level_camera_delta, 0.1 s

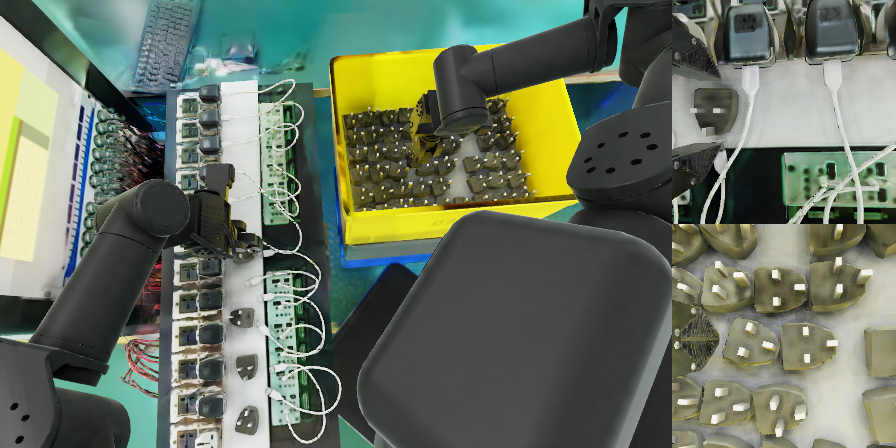R 202 843 386, -3 100 -1, 11 -1 -99, 0. L -213 764 150, -4 100 3, 100 4 5, 60. Camera 817, 0 97 26, 100 0 0

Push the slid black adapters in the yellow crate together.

R505497500499500508500 L499509499500500500499
